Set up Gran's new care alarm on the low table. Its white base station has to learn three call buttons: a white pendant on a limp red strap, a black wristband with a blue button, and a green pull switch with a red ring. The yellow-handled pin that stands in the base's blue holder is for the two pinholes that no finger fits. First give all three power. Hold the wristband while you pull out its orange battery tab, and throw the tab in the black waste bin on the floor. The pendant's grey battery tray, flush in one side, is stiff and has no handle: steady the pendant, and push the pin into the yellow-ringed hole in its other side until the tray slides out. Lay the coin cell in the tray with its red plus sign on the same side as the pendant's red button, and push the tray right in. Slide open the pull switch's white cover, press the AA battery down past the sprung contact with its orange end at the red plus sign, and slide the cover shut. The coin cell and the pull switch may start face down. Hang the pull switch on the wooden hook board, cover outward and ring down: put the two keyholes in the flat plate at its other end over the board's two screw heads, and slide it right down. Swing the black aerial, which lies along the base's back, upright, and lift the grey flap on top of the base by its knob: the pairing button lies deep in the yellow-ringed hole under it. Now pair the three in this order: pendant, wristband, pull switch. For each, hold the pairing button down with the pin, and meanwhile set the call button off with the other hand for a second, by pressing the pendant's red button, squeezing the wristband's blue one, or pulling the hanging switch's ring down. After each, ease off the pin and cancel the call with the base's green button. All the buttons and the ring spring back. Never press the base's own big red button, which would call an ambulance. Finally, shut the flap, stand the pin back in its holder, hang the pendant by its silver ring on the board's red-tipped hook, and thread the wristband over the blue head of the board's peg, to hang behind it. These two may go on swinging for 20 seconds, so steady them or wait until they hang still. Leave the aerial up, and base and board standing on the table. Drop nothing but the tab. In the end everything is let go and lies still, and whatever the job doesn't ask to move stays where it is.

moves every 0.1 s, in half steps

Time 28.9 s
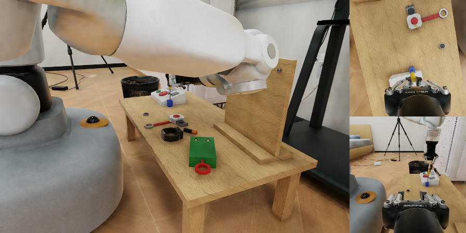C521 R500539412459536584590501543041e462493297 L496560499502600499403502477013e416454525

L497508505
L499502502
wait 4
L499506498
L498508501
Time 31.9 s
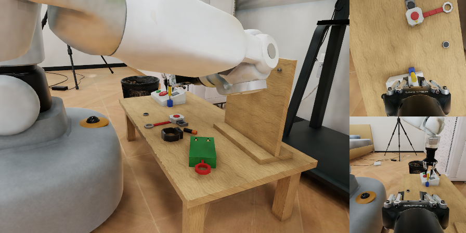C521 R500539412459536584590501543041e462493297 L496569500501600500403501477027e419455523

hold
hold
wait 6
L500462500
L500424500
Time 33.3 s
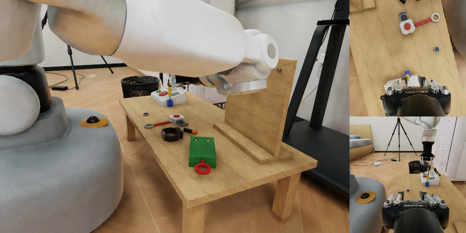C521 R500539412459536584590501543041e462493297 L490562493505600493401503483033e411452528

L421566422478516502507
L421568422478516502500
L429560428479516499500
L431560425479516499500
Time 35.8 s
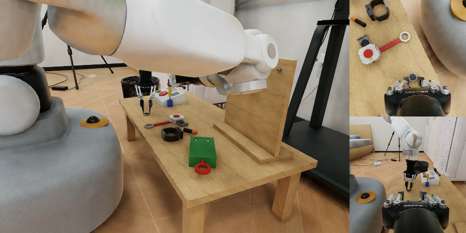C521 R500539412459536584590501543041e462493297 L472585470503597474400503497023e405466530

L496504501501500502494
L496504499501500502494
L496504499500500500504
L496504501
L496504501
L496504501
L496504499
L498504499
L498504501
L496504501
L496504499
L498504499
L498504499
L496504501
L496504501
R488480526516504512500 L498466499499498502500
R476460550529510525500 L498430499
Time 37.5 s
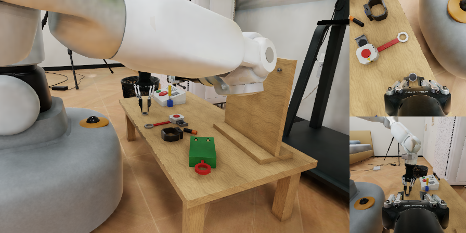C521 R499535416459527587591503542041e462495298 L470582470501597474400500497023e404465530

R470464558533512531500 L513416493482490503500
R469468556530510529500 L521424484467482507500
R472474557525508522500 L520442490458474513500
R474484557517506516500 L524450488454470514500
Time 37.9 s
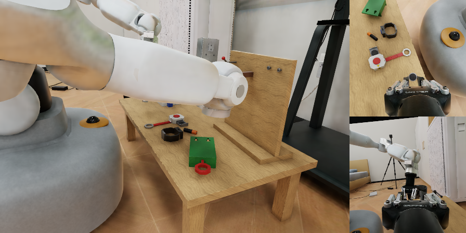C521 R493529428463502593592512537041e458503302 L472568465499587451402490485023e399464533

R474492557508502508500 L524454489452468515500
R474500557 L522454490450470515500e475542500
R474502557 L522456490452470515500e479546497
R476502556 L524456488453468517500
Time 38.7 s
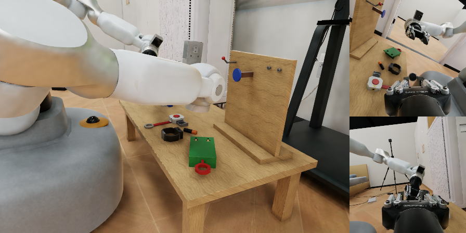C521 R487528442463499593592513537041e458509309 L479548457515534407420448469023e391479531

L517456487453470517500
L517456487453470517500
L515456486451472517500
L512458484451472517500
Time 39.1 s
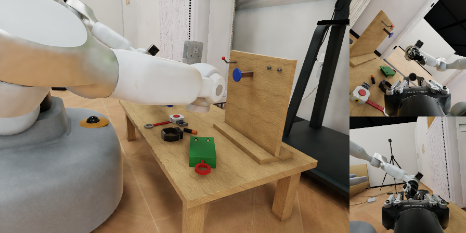C521 R487528442463499593592513537041e458509309 L483539454533503406434429475023e385487529

L514456484451472517500
L512454482450472515500
L511452480450472515500
L511452480449472518500
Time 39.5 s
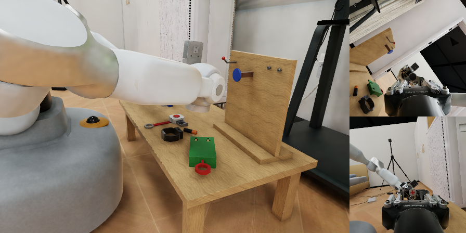C521 R487528442463499593592513536041e458509309 L486530451553476419448415491023e377494527

L505468486470484510500e465530484
L496488491492496502500e481516493
L505490505
L505492505
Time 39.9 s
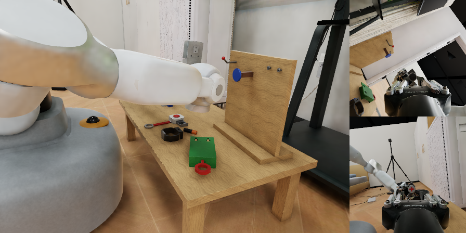C521 R487528442463499593592513536041e458508309 L486528449557471423451413496023e373497525

L503494503
L503494503
L502496501
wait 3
R496496518
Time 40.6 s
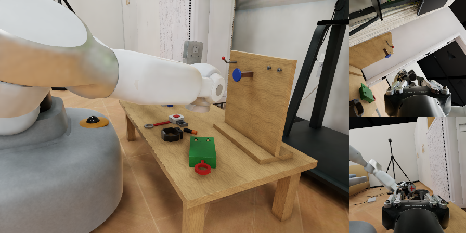C521 R487529442464499593592513536041e458509309 L486528450557471423451413496023e373497525

R490492534
R486490535
R488494526
R495498514502500499477
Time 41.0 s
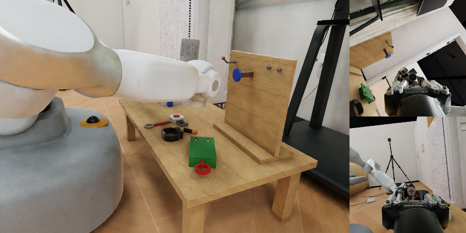C521 R486528448464499593592513536038e459510311 L486528450557471423451413496023e373497525

R497498505502500501477
R499498502501500502483
R501498502500500500495
R501500502500500500495
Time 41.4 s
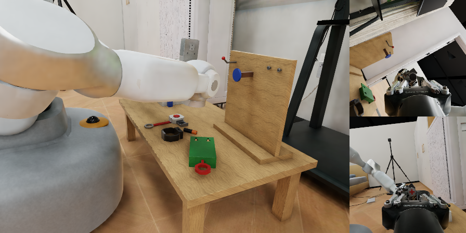C521 R485528448463499593592513536023e459510312 L486528450558471423451413496023e373497525

R500500500500500500495
R500500500500500500505 L500498500499500498518
L500500500499500498518
L500500500500500500514
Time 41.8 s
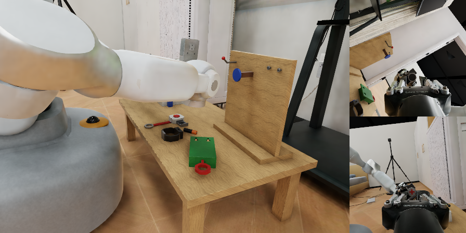C521 R485528448463499593592513536023e459510312 L486527450557471424450413496037e373497525

hold
hold
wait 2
L486508518
L474514536
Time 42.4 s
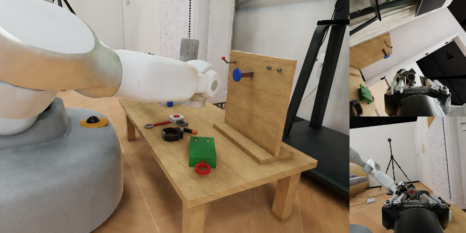C521 R485528448463499593592513536023e459510311 L485527452557470423450414496039e373497525

R508500477 L466526550
R519502454 L462528551
R529522455487496489500 L477520531
R532542471474490480500 L493512512e490508494
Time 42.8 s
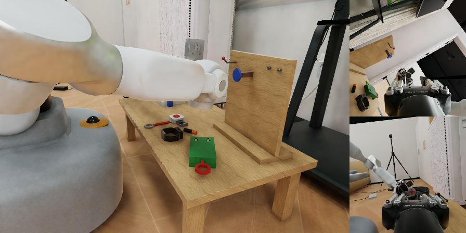C521 R488531442461506592592511538023e461507309 L479531459557471423450413496039e369496527

R532548489464486472500 Le494512493
R532558498458484468500
R532556502460482465500
R532556504460482467500
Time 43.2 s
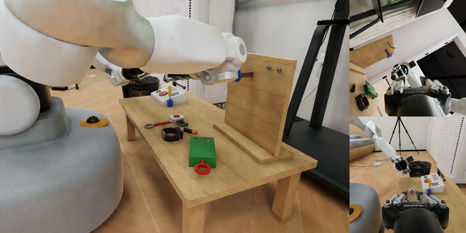C521 R494543440456541580588503547023e471500314 L479531459557471423450413496039e369497526

R530556504458484468500
R530558504458484468500
R528556505458482468500
R528558505458482468500
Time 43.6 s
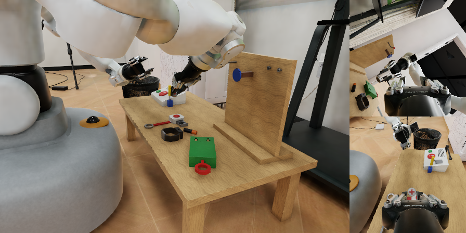C521 R501556441462573557582499557023e481494325 L479531459557471424450413496039e369497526

R528556505458482468500
R528558503458482468500
R528558505458482468500
R528560503456482468500 Le494510493
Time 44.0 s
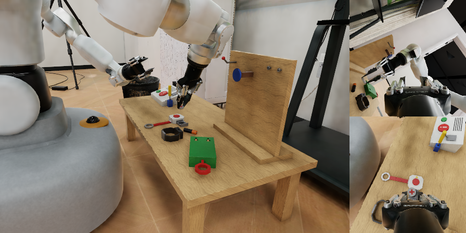C521 R507568441477593527574499567023e488489340 L479531459557471423450413496039e368497526

R519558503469486477500e526468574 Le494510493
R511558501479490485500e516478554
R512538491487498491500
R503514497
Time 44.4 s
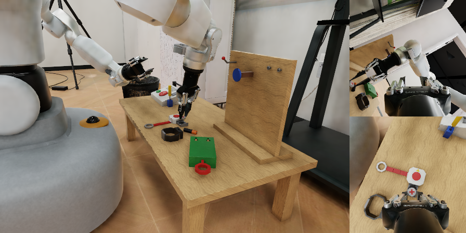C521 R508576442484598514570501571023e491486350 L479531459557471424451413496039e368498525

R504500499
R503500497
hold
hold
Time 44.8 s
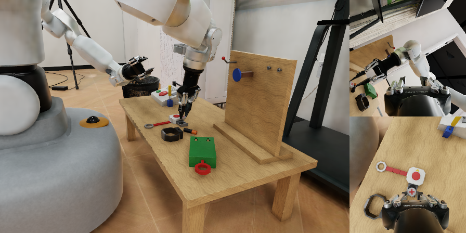C521 R508576442485598514570501571023e491486350 L479531459557471424450413496039e368498525

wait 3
R496504507
R491508515
R491516513
R493522506
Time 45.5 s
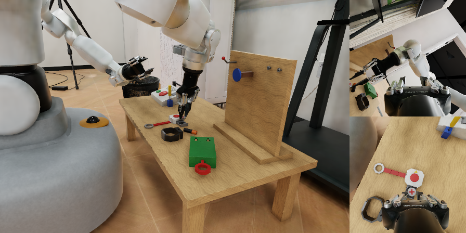C521 R508577444485598514571500571023e491486351 L479531459557471424450413496039e368498525

R496520499
R496514499e503490505
R496512501e505488505
R499510498
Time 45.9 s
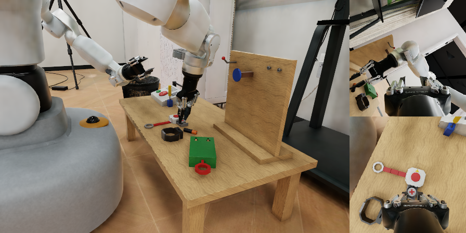C521 R508581443485598514571501570023e491486352 L479531459557471424450413496039e368498525

R498504501
R495502503
R495502503
R495502503
R496500501
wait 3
R496502501
R494502502
R496502501
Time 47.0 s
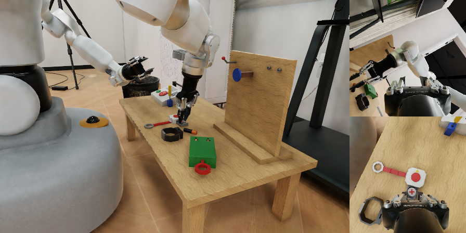C521 R508581443485598514571501571023e491486352 L479531459557471424450413496039e368498525

hold
hold
hold
R498500501500500500514
R498500501500500500510
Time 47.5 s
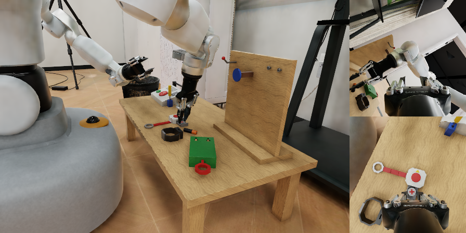C521 R507581444485598514571501571029e491486352 L479531459557471424450413496039e367498525

R498500501500500500507
hold
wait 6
R503466495 L507504494521502509505
R505430488502502501500 L514508490543502515505
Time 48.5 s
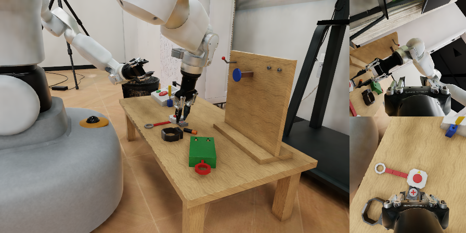C521 R506578443484598514571502571033e491485349 L480535459559483421456411486042e366494527

R517436454507516502508 L514492492552502515508
R522464420511530503508 L513488486550504516506
R520494389512538505515 L511488480550504516508
R515500384514540505511 L514490484550504516506
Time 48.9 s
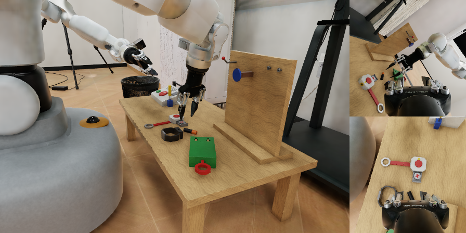C521 R511572427486596525584498554045e488483329 L483537458558522421468417454050e362481533

R514502382514540505517 L514488482550506516509
R514502382514538505512 L516488483549504514507
R516502382512540505516 L516486483549504514509
R516502380512540505511 L514488482550504516506
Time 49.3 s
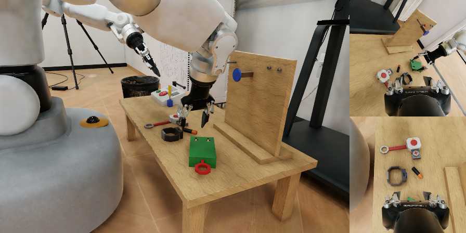C521 R514572404492592537596497527063e475481304 L486539457551557435478436426060e366474536

R516502380512540505516 L517486479552506515509
R518504379512540505511 L517488477550506516506
R518504379512540505516 L516494481552506515508
R517504378512540505511 L513500488554506517506
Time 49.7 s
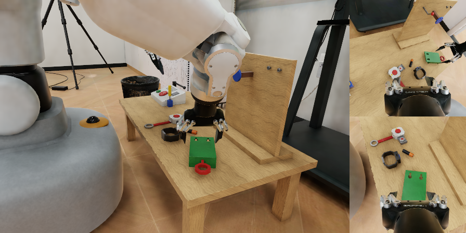C521 R517572382501588547600500498081e462474287 L489539454540582460484464408068e386462536

R510504421507524502507 L513500488553506519509e641400471
R501504467501506502500 L514500492555506519507
L519516495547496514509
R502498501 L522528490538488511506
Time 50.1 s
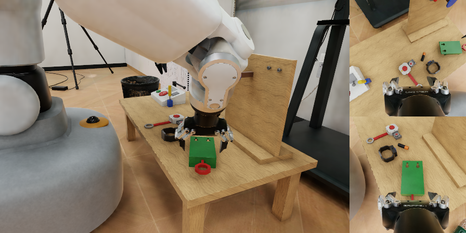C521 R517573375502587549600502492085e458470283 L492541452529595492487495401078e413449527

R504498501 L518566491522468506511e591484439
R504498501 L524590488510454497508e569526449
R504498501 L515610496505446497512
L511616489501444498508
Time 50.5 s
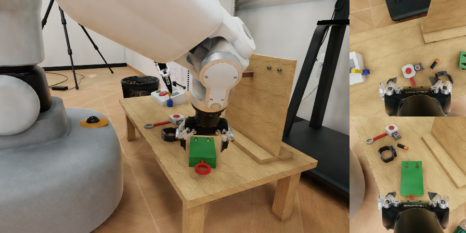C521 R518573375503587549600501492085e458470283 L497558449531595509521502402090e427455516

L513616486501444496512
L515616488501444496509e530610442
L504574493501468498506e514576465
L497528495498490501500
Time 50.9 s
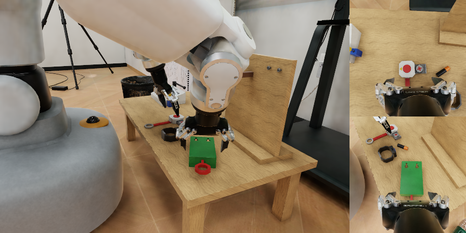C521 R518573375503587549600501492085e458470283 L499575447529594518548502412100e433471507

hold
L503498503
hold
hold
R503514528500502500500 L524528512
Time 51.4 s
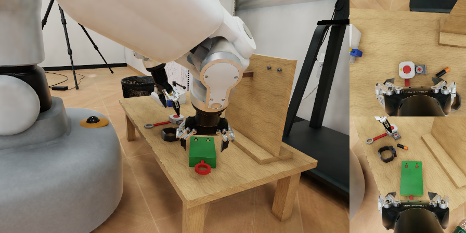C521 R518573376503587549600501492085e458471284 L500576447530594517549501413100e433472507

R507528556 L549554522
R502534553 L535560522
R501534529 L509548512
R503530510498502501491 L496528501502498501491
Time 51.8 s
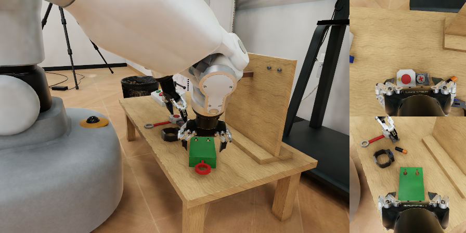C521 R519578384503587549600501492084e462477288 L506585450529594518549501413099e433475505

R498524509500502500491 L496512499502500501491e495522495
R497514503500502500472 L496502499500500500483e492516502
R496508499498500501477 L492498500498498501488
R498504499498500501484 L493496506500500500483
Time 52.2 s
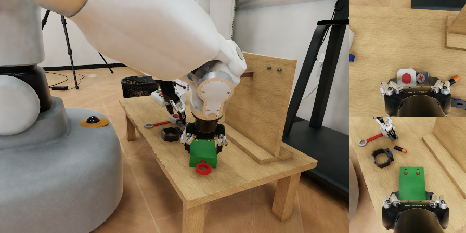C521 R519581385504587549600501491070e462478289 L505585451529594519550502413083e433477505

R498504499500500500486 L493496504500502500489
R497504497500500500486 L493496506500500500484
R497504497500500500486 L492496508500500500489
R498502499 L492496508500500500484
